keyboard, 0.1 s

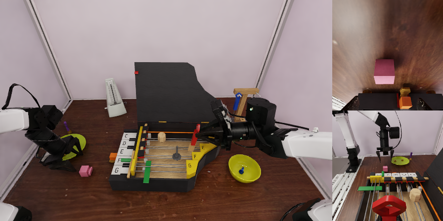R 101 407 394, -99 12 4, 4 1 100, 13. L -340 558 399, 39 92 4, -1 -4 100, 68. Camera 630, 0 62 78, 100 1 0

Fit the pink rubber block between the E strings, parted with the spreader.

R> x13 L> d1 f4
